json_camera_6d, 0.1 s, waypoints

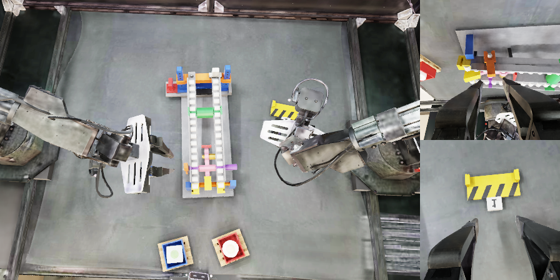R 199 -35 776, 11 -33 94, 97 23 -3, 46. L -88 50 666, 48 24 85, -4 -96 29, 24. Camera 784, 1 -29 -96
{"right": {"position": [0.199, -0.035, 0.776], "rotation": [0.206, -0.916, -0.344, 0.973, 0.230, -0.032], "gripper": 0.046}, "left": {"position": [-0.088, 0.050, 0.666], "rotation": [-0.879, 0.176, 0.444, -0.043, -0.955, 0.293], "gripper": 0.024}}

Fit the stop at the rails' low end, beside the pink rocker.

{"right": {"position": [0.202, -0.034, 0.779], "rotation": [0.165, -0.919, -0.357, 0.979, 0.195, -0.049], "gripper": 0.046}, "left": {"position": [-0.087, 0.050, 0.666], "rotation": [-0.873, 0.184, 0.451, -0.047, -0.953, 0.299], "gripper": 0.025}}
